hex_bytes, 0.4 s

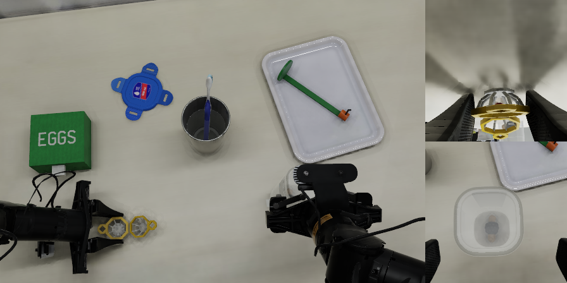R 159 738 142, -1 87 50, 100 -1 4, 99. L -186 897 118, 71 70 4, -5 0 100, 43. Camera 914, 0 95 31, 100 0 0

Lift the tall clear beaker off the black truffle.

8147C786F8298027EF0008008008008008008005B7
